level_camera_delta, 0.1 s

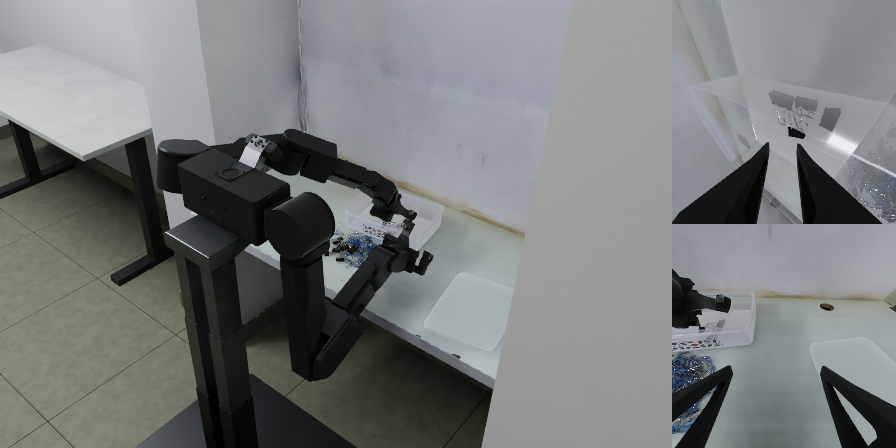R 228 1094 1461, 61 36 71, 76 -1 -65, 99. L 168 1159 1744, 13 84 53, -49 51 -70, 31. Camera 1214, 0 56 83, 100 0 0

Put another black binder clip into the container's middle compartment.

R500500500500500500499 L492471485500500500501
